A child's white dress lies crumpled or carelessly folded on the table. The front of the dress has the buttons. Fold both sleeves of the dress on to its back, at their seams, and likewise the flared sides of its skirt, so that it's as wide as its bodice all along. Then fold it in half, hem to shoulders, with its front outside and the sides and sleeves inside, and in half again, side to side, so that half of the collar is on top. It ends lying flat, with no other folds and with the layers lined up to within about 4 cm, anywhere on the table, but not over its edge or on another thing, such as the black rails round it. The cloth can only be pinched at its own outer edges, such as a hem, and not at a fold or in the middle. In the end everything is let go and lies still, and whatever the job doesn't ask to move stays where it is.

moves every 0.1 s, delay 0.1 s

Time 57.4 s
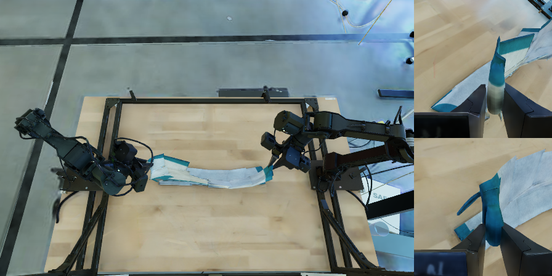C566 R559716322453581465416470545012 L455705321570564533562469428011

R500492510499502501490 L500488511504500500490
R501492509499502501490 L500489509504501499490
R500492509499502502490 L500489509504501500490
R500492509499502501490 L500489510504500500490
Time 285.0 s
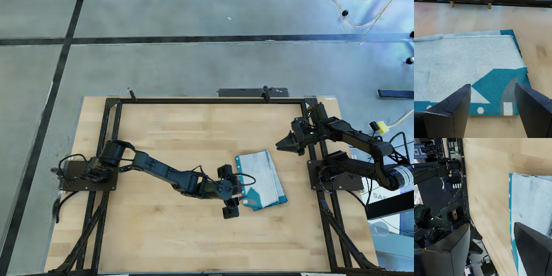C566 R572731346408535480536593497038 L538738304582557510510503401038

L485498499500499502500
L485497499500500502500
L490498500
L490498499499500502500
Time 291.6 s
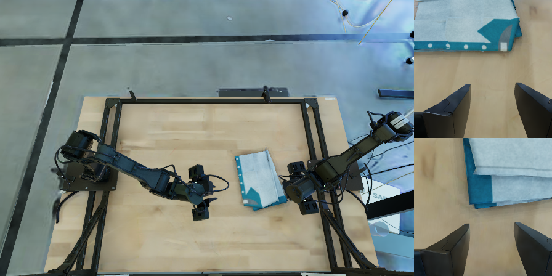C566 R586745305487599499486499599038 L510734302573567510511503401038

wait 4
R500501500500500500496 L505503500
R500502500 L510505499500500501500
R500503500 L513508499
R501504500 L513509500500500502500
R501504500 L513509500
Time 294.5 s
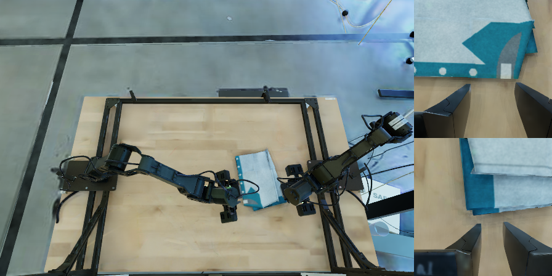C566 R586752305486599499486499599018 L533751302566575510512503401038

R501503500 L504507501500500502500
R501503500 L503506500
R500502500 L503504500
R500502500 L502505500
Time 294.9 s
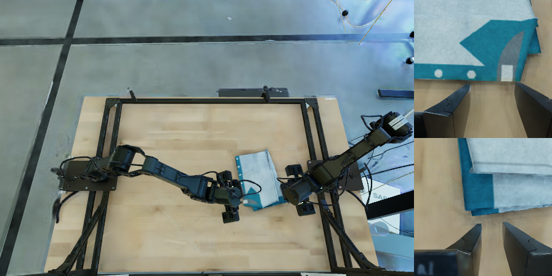C566 R586753305486599499486499599017 L535753302565576510512503401038

R501502500 L502504500
R501502500 L502504500
R501502500 L502504500
R501502500 L501505501
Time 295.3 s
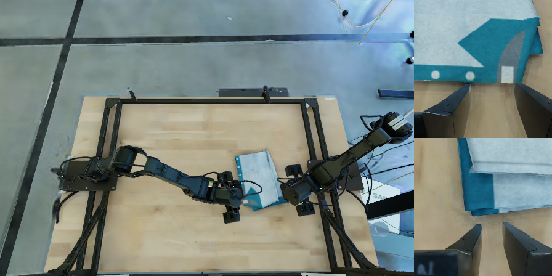C566 R586754305486599499486499599017 L536754302564576510512502401038

R501502500 L502503500500500501500
R501502500 L502504500
R500502500 L502504500
L502505500
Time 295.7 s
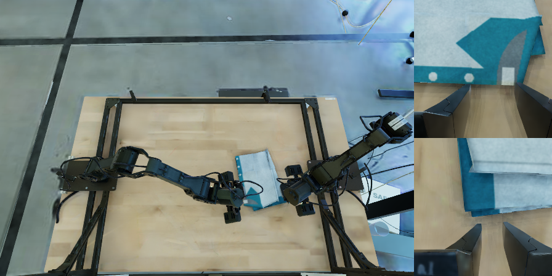C566 R586754305486599499486499599017 L537756302564576510512503401038

R500502500 L502504500
R501502501 L502503500500500501500
R501502501 L502503500
L501503500
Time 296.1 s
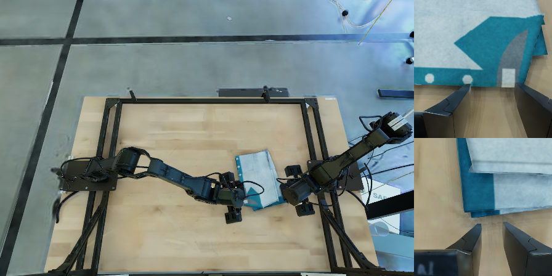C566 R586755305486599499486499599017 L538757302564577510512503401038

hold
hold
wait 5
R500503500 L500504500
R500506499 L501508500
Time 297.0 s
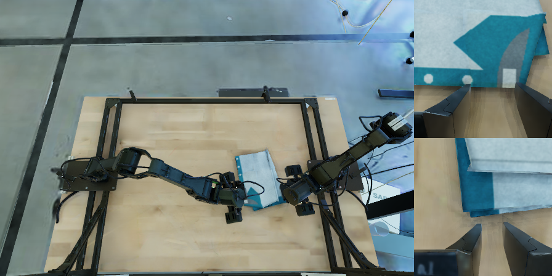C566 R586755305486599499486499599017 L538757302563577510512503401038

R501508499 L502509500
R501508500 L502509500
R499508500 L504507501
R497509501 L505508501
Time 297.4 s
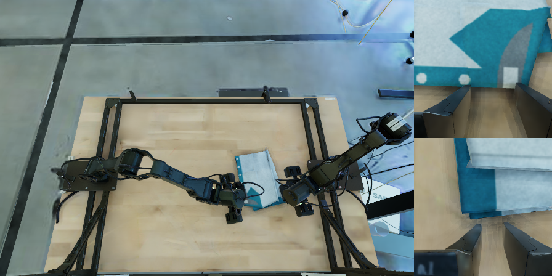C566 R586758305486599499486499599017 L539760301564576510513502401038

R495506500 L503506500
R494502499 L500504500
R494500499 L498504500
R493500499 L498505500
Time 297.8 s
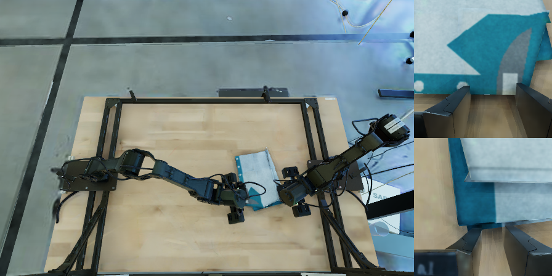C566 R584760305486599499486499599017 L540760301565576510513502401038

R495500500 L498506501
R496499499 L498505501
R495500499 L498505501
R495500499 L498506500
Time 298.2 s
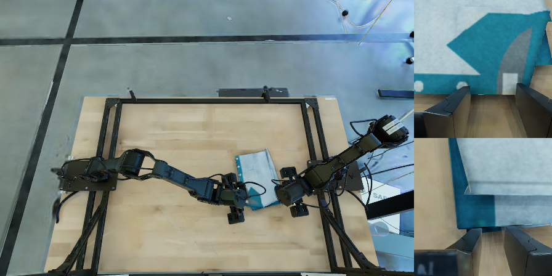C566 R582760305486599499486499599017 L540760301565576510513502401038

R496500499 L498505500
R496500500 L498505500
R496500499 L498505501
R496499499 L498505500
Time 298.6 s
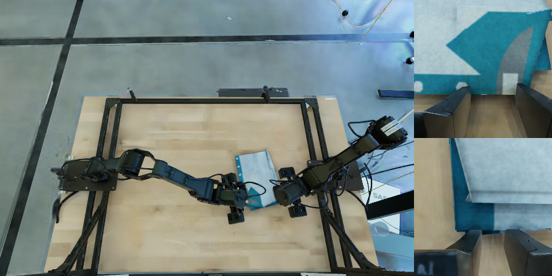C566 R581760304486599499486499599017 L540760301565576510513502401038

R496499499 L498505501
R496499499 L498505500
R496500499 L498505501
R496500500 L498505500
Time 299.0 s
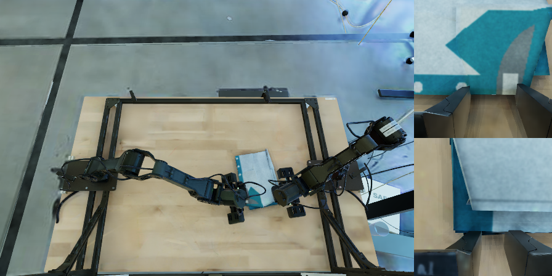C566 R580760304486599499486499599017 L540760301565576510513502401038

R496500500 L498505500
R496500499 L498504501
R496500499 L498504500
R496499499 L498505501
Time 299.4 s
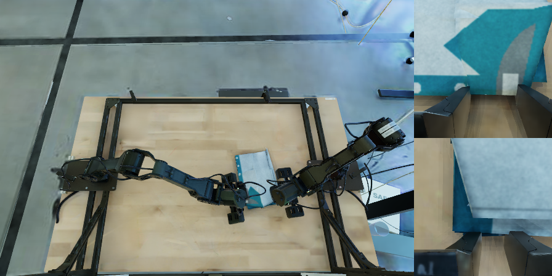C566 R578760304486599499486499599017 L540760301565576510513502401038

R498500499 L498505500
L498505501
L498505501
L498504501
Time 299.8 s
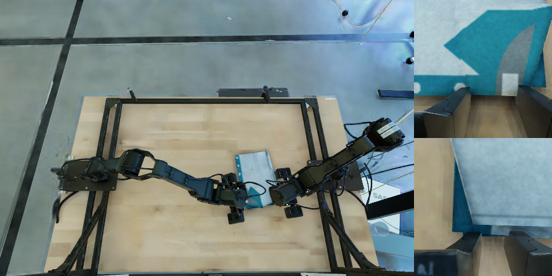C566 R577760304486599499486499599017 L540760301565576510513502401038

L498505500
L499504501
L499504501
L498505501
L499503500
L498505500
L498504500
L498504500
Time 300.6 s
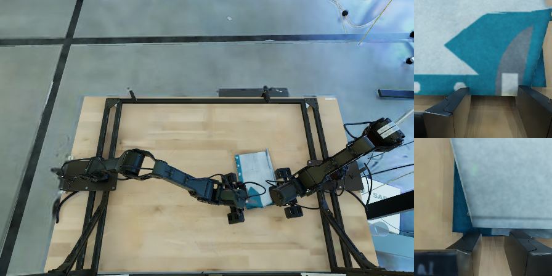C566 R577760304486599499486499599017 L540760301565576510513502401038

L498505501
L498504501
L498505501
L499504500
L498505501
L498504500
L496501500
L492498501
R505499501 L490497500
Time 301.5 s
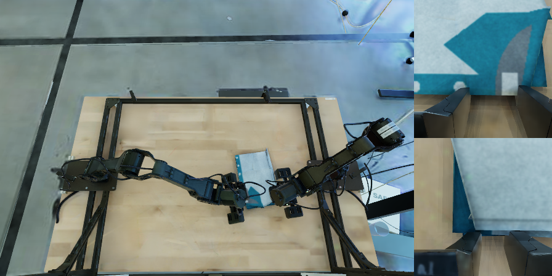C566 R577760304486599499486499599017 L540760302565576510513502401038

R510498502 L491495500
R509498501 L491492500499500501500
R506499501 L491489500499500502500
R504499500 L491486500
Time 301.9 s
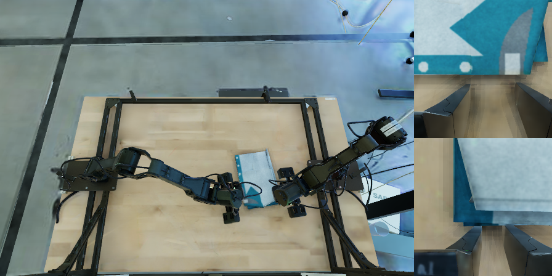C566 R580760304486599499486499599017 L535759302562578510512503401038

R504500500 L491486500
R504499501 L491486500500500501500
R504499501 L491486500
R503500501 L495489501
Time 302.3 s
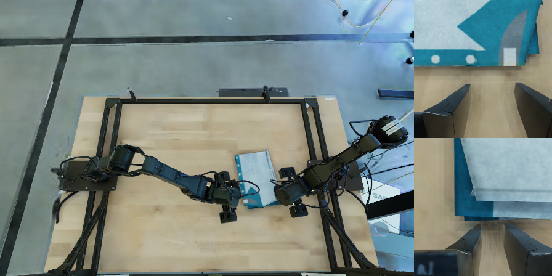C566 R582759304486599499486499599017 L531754302560579509512503401038

R503497500 L494490501
R505493501 L491489501500500501500
R505491501 L489488501
R504491500 L489489500
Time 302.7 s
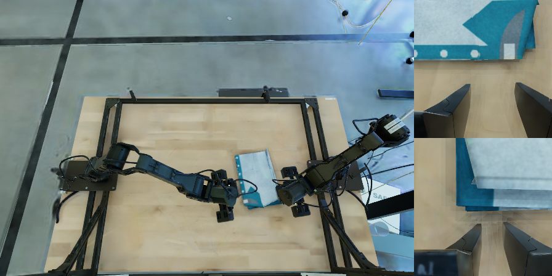C566 R583758304487599499486499599017 L528751302559580509512503401038

R504492500 L489488501499500500500
R505492501 L489489502499500501500
R503494501 L493492501
R501492500500500500512 L493492501500500501505
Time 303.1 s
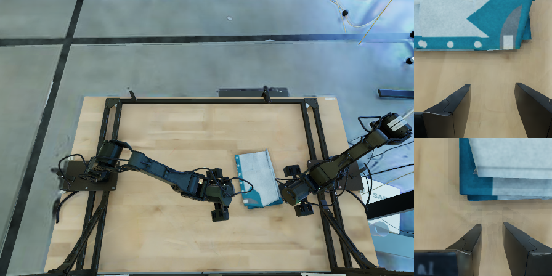C566 R585755305487599499486499599017 L524747302558581509511503401038

R500489500500500500512 L490491501500499501505
R500486500500500500508 L489489501
R501486499 L489489500499500500500
R501487500 L488489501500500501500
